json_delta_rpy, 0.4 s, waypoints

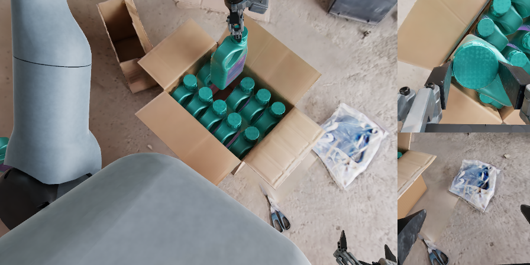R 300 -328 386, 79 22 -58, 29 -96 2, 101. L 572 221 435, 10 -18 -98, -87 -49 0, 48. Camera 82 8 1184, 24 17 -96, 58 -81 0

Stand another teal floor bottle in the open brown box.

{"left": {"position": {"x": 0.2, "y": -1.9, "z": -146.8}, "rotation": {"roll": -0.1, "pitch": 0.2, "yaw": 0.0}, "grip": 0.33}}
